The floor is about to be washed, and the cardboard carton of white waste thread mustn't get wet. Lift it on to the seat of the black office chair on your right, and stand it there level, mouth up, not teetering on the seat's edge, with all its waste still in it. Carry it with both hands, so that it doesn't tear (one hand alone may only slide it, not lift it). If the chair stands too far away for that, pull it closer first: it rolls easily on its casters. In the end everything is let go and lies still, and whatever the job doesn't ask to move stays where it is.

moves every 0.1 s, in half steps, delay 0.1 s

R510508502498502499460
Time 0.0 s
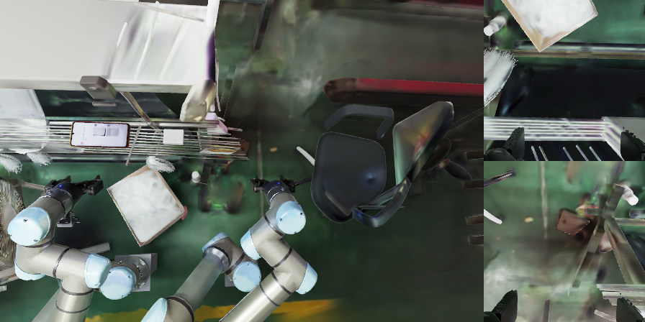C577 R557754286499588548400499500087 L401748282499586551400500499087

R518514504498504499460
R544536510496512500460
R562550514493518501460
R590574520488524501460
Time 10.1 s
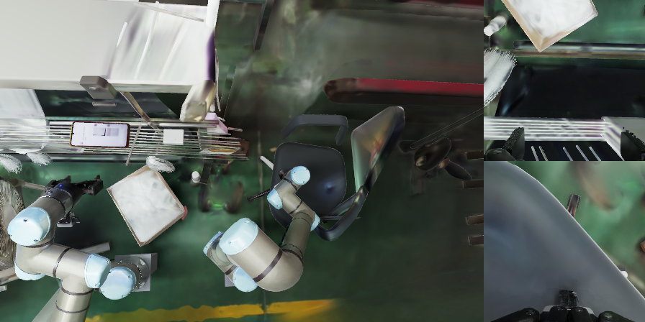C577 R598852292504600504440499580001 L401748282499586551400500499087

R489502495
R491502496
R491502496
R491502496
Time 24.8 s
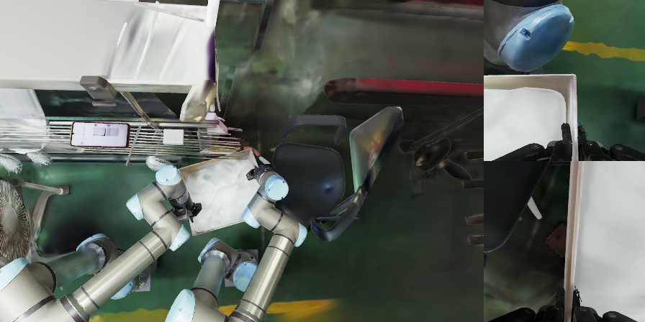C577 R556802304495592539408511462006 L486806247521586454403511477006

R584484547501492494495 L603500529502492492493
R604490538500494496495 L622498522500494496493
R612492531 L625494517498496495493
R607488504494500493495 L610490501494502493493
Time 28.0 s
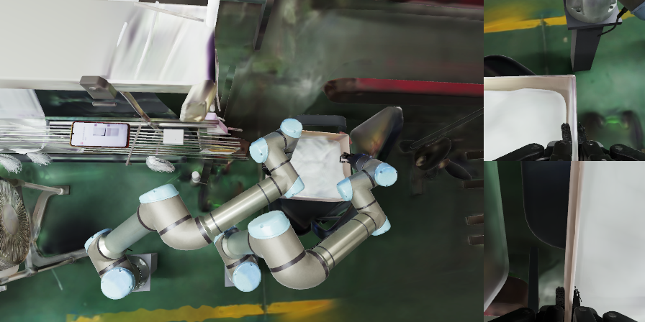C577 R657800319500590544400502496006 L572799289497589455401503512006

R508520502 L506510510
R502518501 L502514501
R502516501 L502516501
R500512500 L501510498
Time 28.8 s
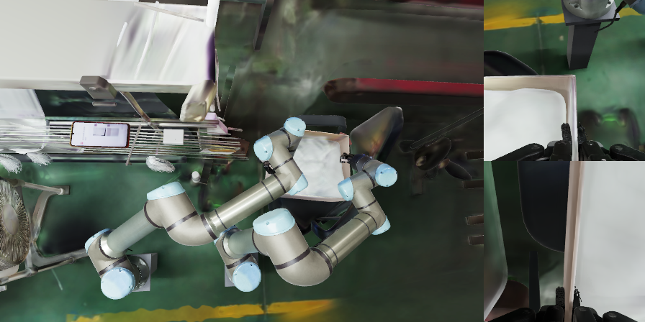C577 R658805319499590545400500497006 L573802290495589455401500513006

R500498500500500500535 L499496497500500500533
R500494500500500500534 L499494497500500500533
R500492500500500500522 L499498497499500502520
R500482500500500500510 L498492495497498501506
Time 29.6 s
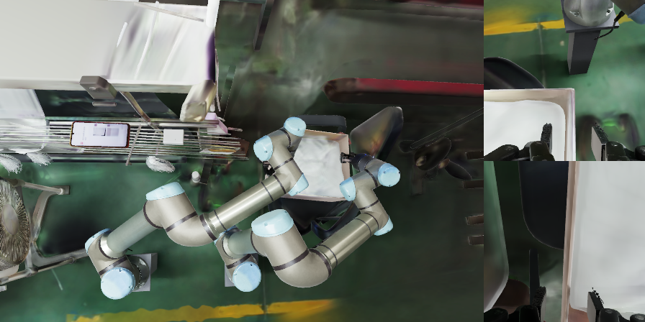C577 R658800319499590544400500497040 L572798288495588453401501512040

R492428483 L488454479490498498500
R492434480 L489458481490498498500
R492442480 L490462484491498496500
R494462484 L492476489495498497500
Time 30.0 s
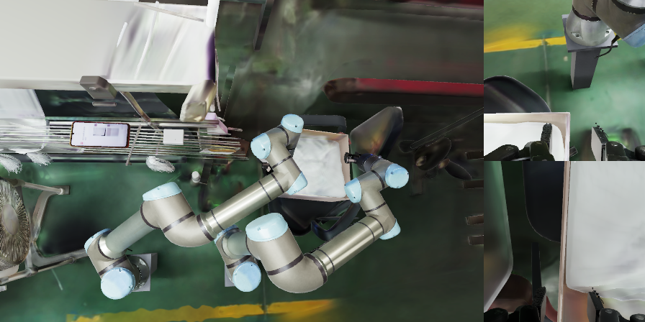C577 R657788316499590544400500497040 L570790284498585447401504511040

R494472488 L494486493
R497488496 L498496499
R498492499
hold
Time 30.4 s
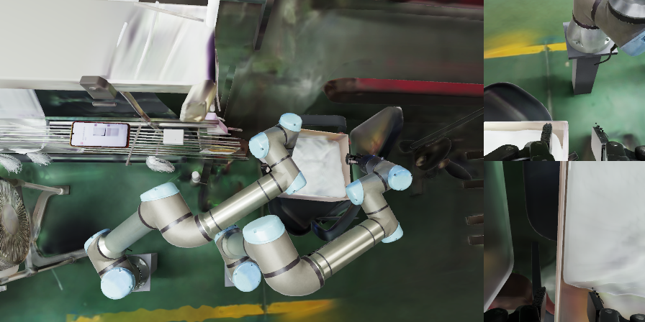C577 R656784314499590544400500497040 L569787283499584446401505510040

hold
hold
hold
hold
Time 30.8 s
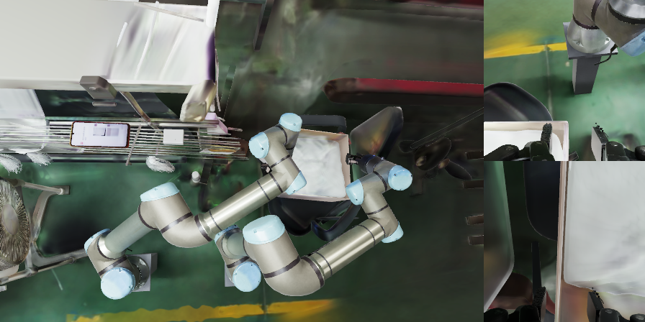C577 R656784314499590544400500497040 L570787283499584446401505510040

hold
hold
hold
hold
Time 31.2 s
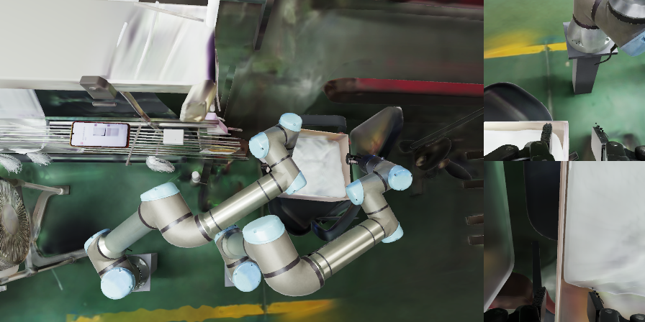C577 R656784314499590544400500497040 L570787283499584446401505510040

hold
hold
hold
hold
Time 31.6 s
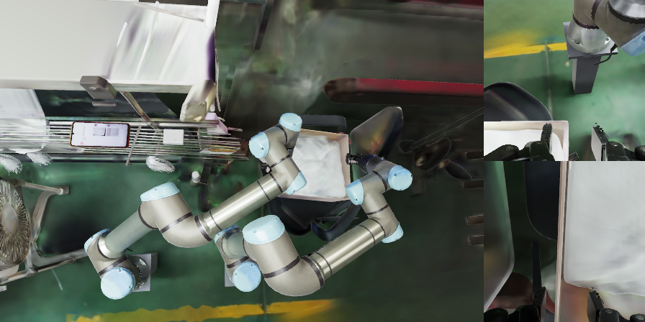C577 R656784314499590544400500497040 L570787283499584446401505510040

done
